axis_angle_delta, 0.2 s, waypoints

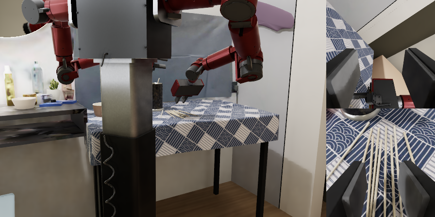R 483 -12 87, 43 56 -71, 78 -62 -2, 30. L 533 109 286, 57 -81 -14, -39 -42 82, 41. Camera -817 -560 295, 88 44 -18, 45 -89 0

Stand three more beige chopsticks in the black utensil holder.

right position: -3.3 -0.8 -4.1; rotation: -0.73 0.54 -0.42 10.7; gripper: 2.9
left position: 0.0 0.0 0.0; rotation: 0.51 -0.54 -0.67 0.5; gripper: 4.0
